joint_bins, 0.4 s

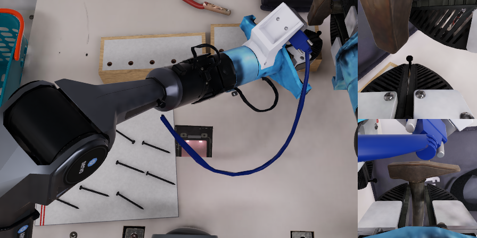R joints 20 87 -26 23 -48 82, 408 -201 165, 98 6 -17, 17 -8 98, 19. L joints -45 124 -75 35 -25 -27, 397 -170 81, 49 -79 -37, -85 -53 0, 2. Camera 1 -1 708, 37 8 -93, 4 -100 -7

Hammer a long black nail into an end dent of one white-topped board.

128 128 128 128 128 128 0 128 128 128 128 128 128 0
